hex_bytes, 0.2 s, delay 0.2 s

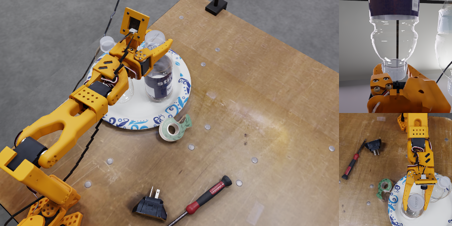R -21 392 361, 52 6 85, -86 0 52, 37. Camera 577, 1 89 46, 100 -1 0

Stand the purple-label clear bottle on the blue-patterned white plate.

8048067FE7FF80E7FF829
